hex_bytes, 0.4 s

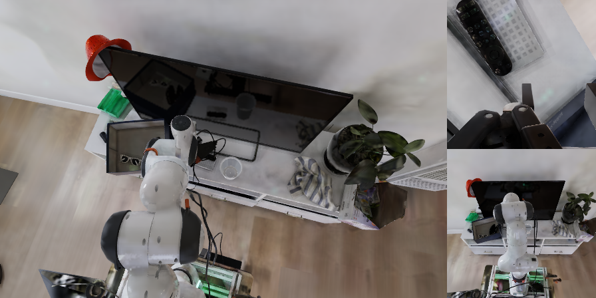R -155 1116 335, -4 100 -4, -75 -5 -66, 43. Camera 1329, 0 95 31, 100 0 0

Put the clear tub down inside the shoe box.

9AF6577FF7F07FA8AF842
